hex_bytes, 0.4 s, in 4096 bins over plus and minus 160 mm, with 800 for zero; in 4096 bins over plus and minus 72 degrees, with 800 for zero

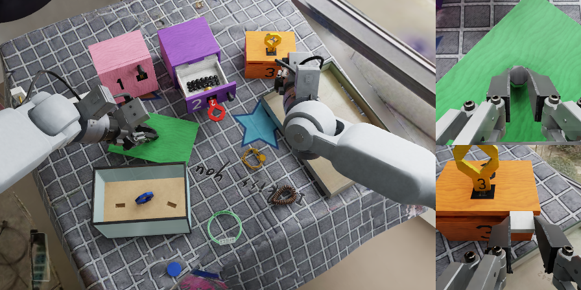R 174 906 608, 1 56 83, 100 0 -2, 24. L -151 938 442, 51 81 29, 49 0 -87, 18. Camera 987, 0 92 40, 100 0 0

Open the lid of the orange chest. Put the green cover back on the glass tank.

7F78057FD800800800CFA7FD805807800800800F2F
